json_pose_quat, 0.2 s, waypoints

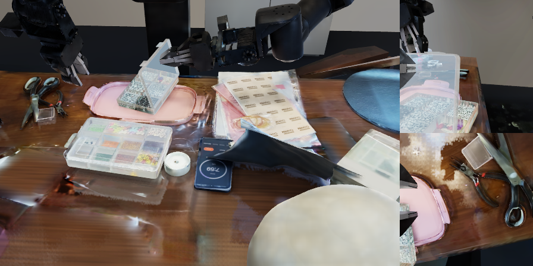R 297 -178 114, -33 12 -94, -88 33 35, 30. L 238 30 128, -11 -96 -25, -5 26 -96, 0. Camera 1117 117 613, -77 0 -64, 0 100 0
{"right": {"position": [0.297, -0.178, 0.114], "rotation": [0.105, 0.561, -0.808, -0.146], "gripper": 0.030}, "left": {"position": [0.238, 0.030, 0.128], "rotation": [0.061, -0.015, -0.791, 0.608], "gripper": 0.000}}

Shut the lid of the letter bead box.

{"right": {"position": [0.307, -0.132, 0.096], "rotation": [0.129, 0.557, -0.802, -0.172], "gripper": 0.013}, "left": {"position": [0.218, -0.007, 0.116], "rotation": [0.055, -0.007, -0.802, 0.595]}}
